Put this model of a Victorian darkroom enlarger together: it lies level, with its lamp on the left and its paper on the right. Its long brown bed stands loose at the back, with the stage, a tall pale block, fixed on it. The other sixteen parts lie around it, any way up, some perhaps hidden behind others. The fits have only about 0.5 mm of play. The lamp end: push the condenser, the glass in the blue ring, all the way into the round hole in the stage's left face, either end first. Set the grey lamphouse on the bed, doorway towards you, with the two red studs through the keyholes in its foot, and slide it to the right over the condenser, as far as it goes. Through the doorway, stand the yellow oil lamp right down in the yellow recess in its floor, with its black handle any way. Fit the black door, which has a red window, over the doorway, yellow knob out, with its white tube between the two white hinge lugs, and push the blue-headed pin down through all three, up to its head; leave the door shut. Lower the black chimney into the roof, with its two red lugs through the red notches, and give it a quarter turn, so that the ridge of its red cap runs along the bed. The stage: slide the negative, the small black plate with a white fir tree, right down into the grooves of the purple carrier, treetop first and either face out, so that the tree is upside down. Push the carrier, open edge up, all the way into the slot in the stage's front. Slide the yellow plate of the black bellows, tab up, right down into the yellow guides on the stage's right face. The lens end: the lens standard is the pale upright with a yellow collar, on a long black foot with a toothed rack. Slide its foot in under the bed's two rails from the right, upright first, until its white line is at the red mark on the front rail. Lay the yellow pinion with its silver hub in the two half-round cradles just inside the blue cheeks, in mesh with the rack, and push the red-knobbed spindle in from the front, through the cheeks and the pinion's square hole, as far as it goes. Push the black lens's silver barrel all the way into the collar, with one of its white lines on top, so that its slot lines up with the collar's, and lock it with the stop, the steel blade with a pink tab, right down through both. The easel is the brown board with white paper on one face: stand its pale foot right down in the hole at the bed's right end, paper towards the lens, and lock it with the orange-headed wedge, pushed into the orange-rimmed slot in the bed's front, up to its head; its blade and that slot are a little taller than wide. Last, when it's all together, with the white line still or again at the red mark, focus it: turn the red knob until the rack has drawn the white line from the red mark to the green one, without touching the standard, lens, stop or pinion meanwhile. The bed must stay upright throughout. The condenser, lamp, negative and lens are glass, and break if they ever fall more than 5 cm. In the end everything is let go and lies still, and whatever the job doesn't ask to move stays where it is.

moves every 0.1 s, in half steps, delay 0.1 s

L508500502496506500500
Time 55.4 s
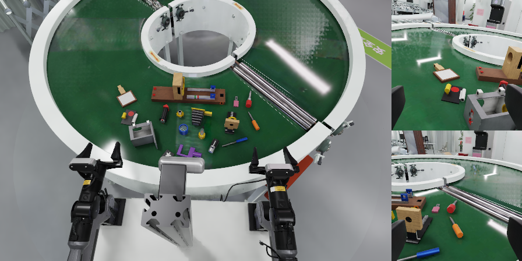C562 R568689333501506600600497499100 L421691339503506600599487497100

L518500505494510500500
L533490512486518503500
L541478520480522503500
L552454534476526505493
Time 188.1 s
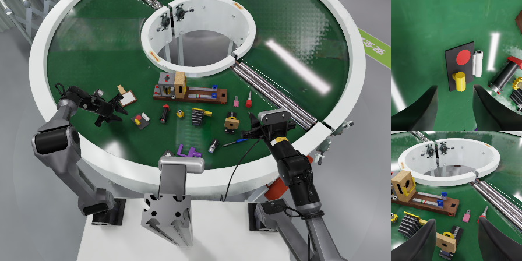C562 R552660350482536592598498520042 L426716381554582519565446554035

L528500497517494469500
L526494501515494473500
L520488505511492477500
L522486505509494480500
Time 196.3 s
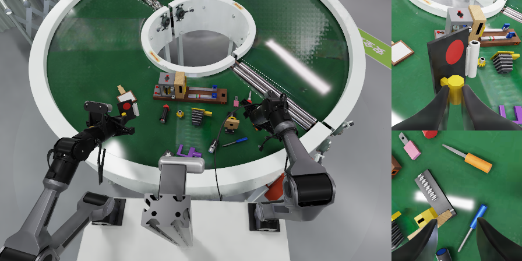C562 R557700367494594534566529431039 L442671354530556577595485474013

R511546471461532516500 L491440524547500514490
R510546467459530516500 L491446524541500510490
R506546464459530516500 L495454528532500506490
R504542462461528514500 L500460536528500505490
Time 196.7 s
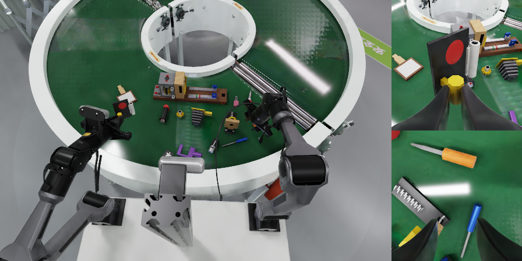C562 R560709368491598518550520416039 L440667351528548583595495471013

R500526460469520512500 L502462540526498503490
R498516458472516509500 L502466542524498501490
R496510458474512509500 L500466542522496501490
R496508458474510509500 L500464542524496503490
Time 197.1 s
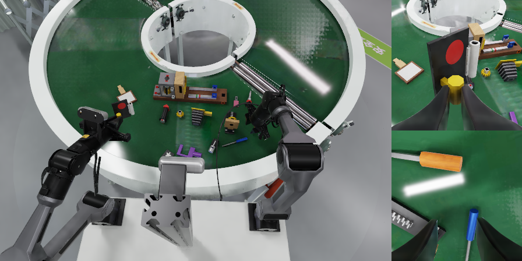C562 R560717368488599508539512408039 L440666350529545584595496470013

R496504456476508507500 L502466538522498501490
R492500456478506507500 L503466530520498499490
R490498456480504507500 L505468522518500497490
R488496457480504507500 L505472514514500495490
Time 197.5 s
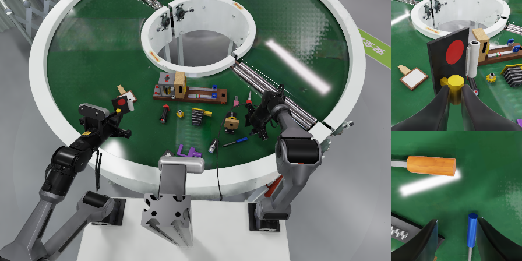C562 R560721368487599503534507406039 L439665354527543586596499471013

R488496455482502505500 L502476510512500497490
R488490457484502505500 L500484506508500498490
R490484456486500505500 L500490502
R490482456486498505500 L500494500
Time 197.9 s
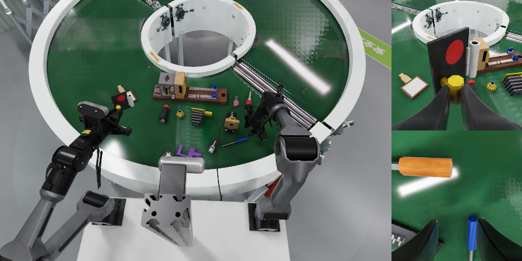C562 R560723368486599500531505405039 L440662355527538588596499471013

R490482456486498505500
R490482456486498505500
R490480458486498505500
R492482460488498505500
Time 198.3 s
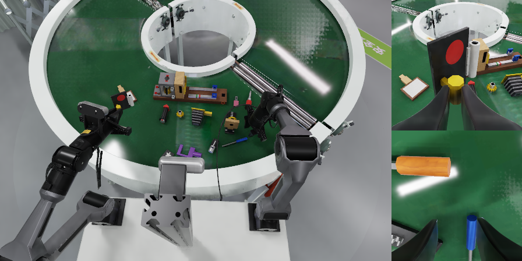C562 R560723367486599499531504405039 L440662355527538589596500471013

R494486466490498502500
R497494476492498502500
R497500486
R498502492
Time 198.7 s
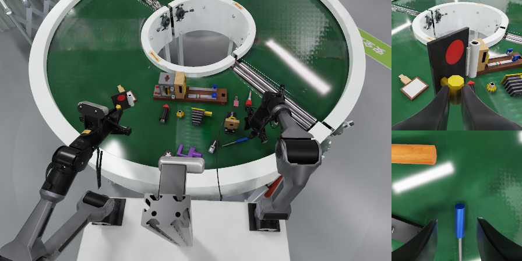C562 R559720364484599496531501405039 L440662355527538589596499471013

R500502496
hold
hold
hold
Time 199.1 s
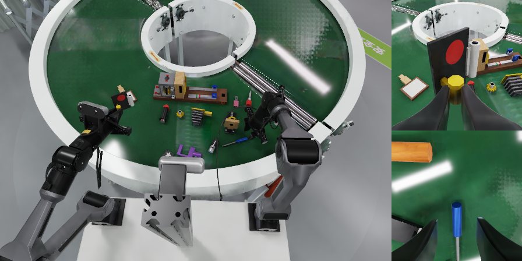C562 R559720363484599495532500405039 L440662355527538589596499471013

R500516498
R498530498
R496542500
R496550504
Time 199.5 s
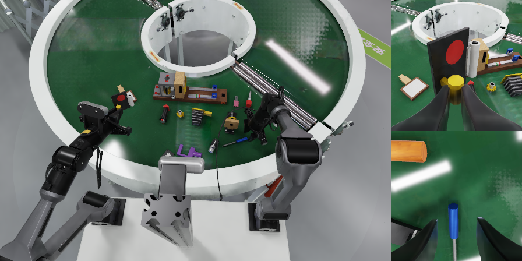C562 R559723362484598494532499405039 L440662355527538589596499471013

R496538506
R496532506500498498500
R496528506
R498522506
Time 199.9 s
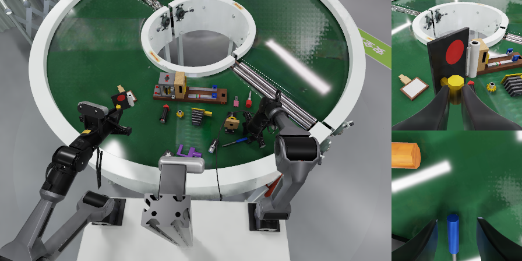C562 R558728362484598494532499405039 L440662355527538589596499471013

R500516504
R500510506
R500508506
R500508504
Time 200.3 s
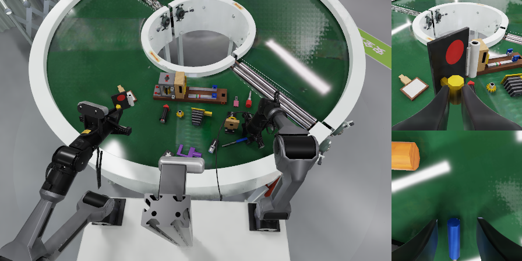C562 R558729362484599493532499405039 L440662355527537589596499471013

R500508504
R500506504502500500461
R502504502500500500461
R502502500500500500477
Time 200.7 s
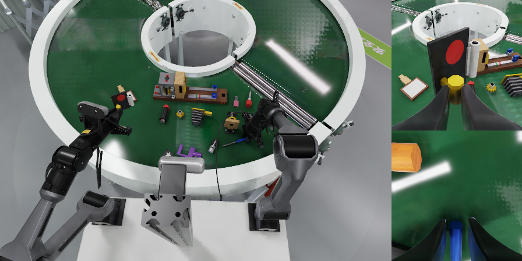C562 R558730362484599494533499405017 L440662355527537589596499471013

R500500500500500500489
R500500500500500500489
R500500500500500500489
R500490500
R502480500
R502468500
R500458502
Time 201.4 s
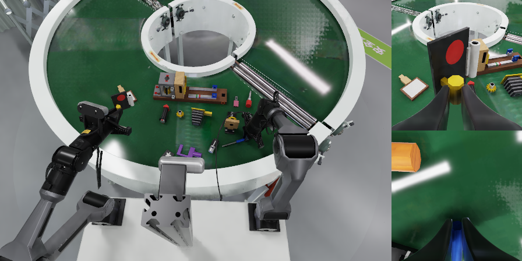C562 R558730362484599493533499406011 L440662355527537589596499471013

R500462502
R502474502
R502482502
R502484502
